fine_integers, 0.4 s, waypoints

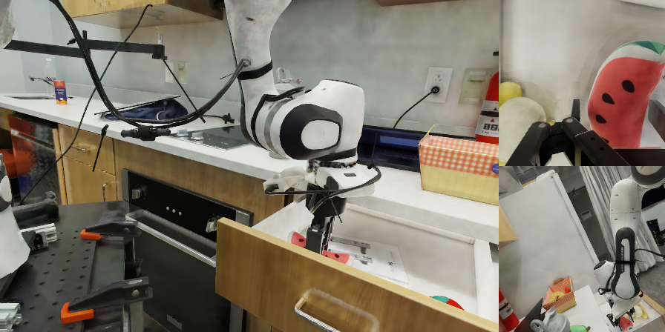R 555 -48 -134, 0 0 -100, 75 67 0, 70. Camera 216 -472 205, 37 89 -27, 93 -37 6
55465,-4756,-13427,12823,28661,0,6956

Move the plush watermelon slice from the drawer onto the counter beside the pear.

55221,-4836,-13489,12834,28655,16,6970
